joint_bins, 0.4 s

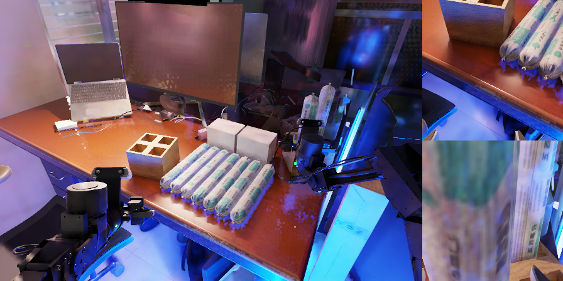R joints 16 124 78 47 32 -2, 604 -232 155, 96 -28 -2, -28 -96 3, 73. L joints -3 38 27 -14 -3 -1, 288 295 158, 89 0 -45, 0 -100 0, 52. Camera -127 79 588, 85 2 -53, 2 -100 -1

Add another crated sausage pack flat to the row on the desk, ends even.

128 128 127 129 128 128 208 128 128 128 128 128 128 150
